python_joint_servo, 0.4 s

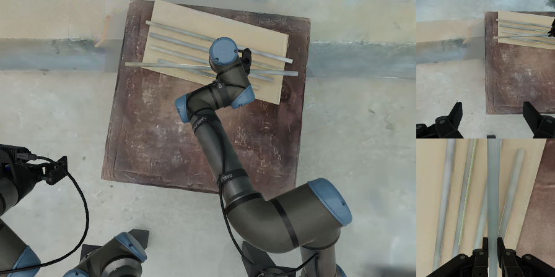R joints -60 -133 -70 -57 86 117, 762 -45 86, 17 0 -99, -99 -3 -17, 15. L joints -47 -54 -111 -86 71 41, 376 357 422, 47 -3 -88, -2 -100 3, 88. Camera 366 -53 1231, 12 2 -99, 11 -99 -1
right.servo_j([-1.047, -2.324, -1.230, -0.990, 1.496, 2.050])
right.gripper.move(0.015)
left.servo_j([-0.818, -0.943, -1.931, -1.500, 1.246, 0.710])
left.gripper.move(0.088)

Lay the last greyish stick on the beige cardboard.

right.servo_j([-1.119, -2.637, -0.690, -1.145, 1.437, 2.145])
right.gripper.move(0.000)
